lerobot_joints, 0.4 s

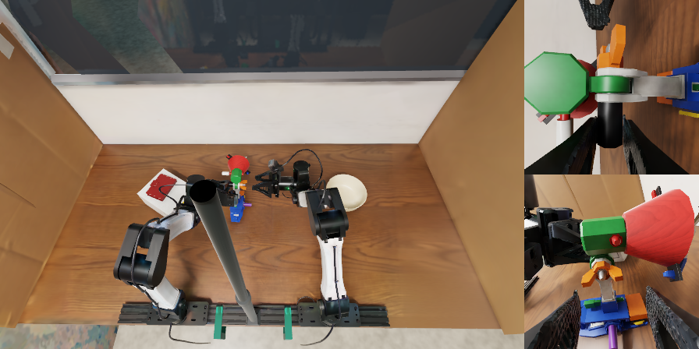R joints 9 133 73 46 -76 6, 455 -7 134, 7 100 -6, 94 -9 -32, 57. L joints -10 98 47 20 21 87, 440 113 139, 73 -49 -48, -53 4 -85, 20. Camera -91 -44 1017, 55 2 -83, 1 -100 -1
{"right_j1.pos": 9.3, "right_j2.pos": 132.6, "right_j3.pos": 73.3, "right_j4.pos": 46.4, "right_j5.pos": -76.1, "right_j6.pos": 6.3, "right_grip.pos": 59, "left_j1.pos": -10.1, "left_j2.pos": 97.5, "left_j3.pos": 47.1, "left_j4.pos": 20.0, "left_j5.pos": 20.5, "left_j6.pos": 87.4, "left_grip.pos": 20}

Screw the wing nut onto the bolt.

{"right_j1.pos": 9.0, "right_j2.pos": 131.8, "right_j3.pos": 72.3, "right_j4.pos": 46.3, "right_j5.pos": -76.9, "right_j6.pos": 6.1, "right_grip.pos": 59, "left_j1.pos": -10.0, "left_j2.pos": 95.0, "left_j3.pos": 49.6, "left_j4.pos": 18.0, "left_j5.pos": 21.0, "left_j6.pos": 87.3, "left_grip.pos": 0}
